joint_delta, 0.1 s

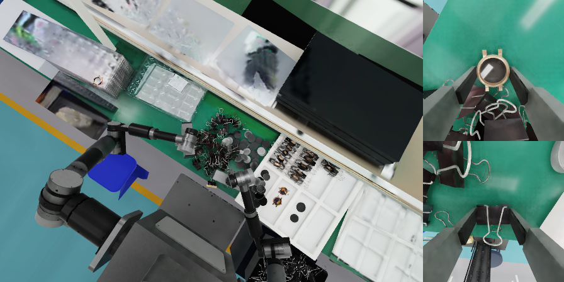R joints 125 -101 -132 -86 18 118 41, 310 -16 15, 0 0 -100, 15 -99 0, 40. L joints -114 -73 156 -112 -35 115 157, 348 257 13, -13 16 -98, 78 63 0, 41. Camera 274 38 1190, 14 10 -99, 53 -85 -1

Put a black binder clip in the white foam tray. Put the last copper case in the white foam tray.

R500500500500500500500460 L500500500500500500500459
